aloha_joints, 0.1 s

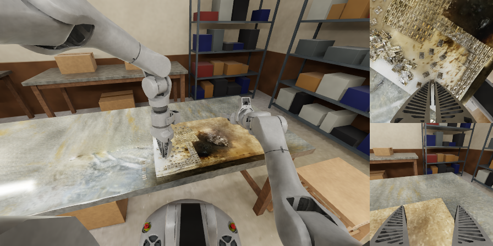R joints -67 -1 1 -102 -1 -54 1, 519 -248 112, 91 -2 -42, -1 -100 2, 119. L joints -31 12 142 -75 -130 58 -2, 263 117 42, -1 -1 -100, -64 -76 1, 9. Base. Camera -235 24 547, 84 0 -55, 0 -100 0
[-0.536, 0.204, 2.476, -1.316, -2.275, 1.006, -0.035, 0.07, -1.169, -0.017, 0.017, -1.772, -0.014, -0.942, 0.016, 0.99, 0.000, 0.000, 0.000]

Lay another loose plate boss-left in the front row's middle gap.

[-0.545, 0.206, 2.474, -1.316, -2.275, 1.016, -0.035, 0.05, -1.169, -0.017, 0.017, -1.772, -0.014, -0.942, 0.016, 0.99, 0.000, 0.000, 0.000]
